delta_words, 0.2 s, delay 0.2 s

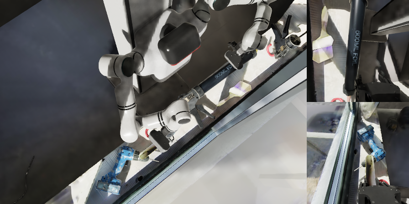R 17 1373 147, -29 92 -26, -69 -1 73, 33. L 414 1381 623, 1 95 31, -67 -23 71, 63. Camera 1495, 0 97 25, 100 0 0

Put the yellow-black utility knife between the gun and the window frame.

R right 89 down 65 away 35 tipnear 7 ccw 2 tipleft 2 close 33 L right 0 tipaway 0 open 1
